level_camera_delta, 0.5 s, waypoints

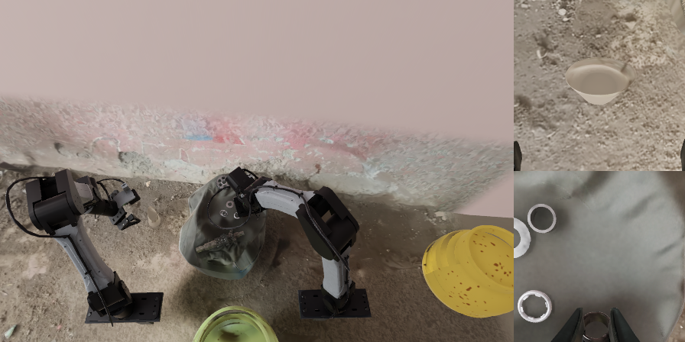R -2 952 459, -8 95 29, 95 -2 31, 17. L -454 1068 493, 40 87 29, 61 -1 -79, 97. Camera 1232, 2 84 54, 100 -3 0

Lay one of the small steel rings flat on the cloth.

R501504523553501518496 L500501500501500499501
